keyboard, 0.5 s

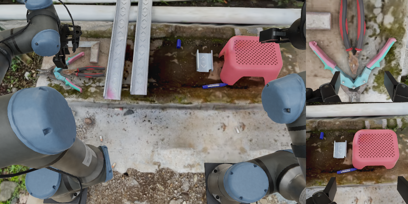R 346 562 398, 1 88 47, 100 1 -4, 88. L -368 843 507, -6 100 -7, 3 -7 -100, 66. Camera 973, -1 93 36, 100 1 0

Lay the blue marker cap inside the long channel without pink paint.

L> a21 r60 s23
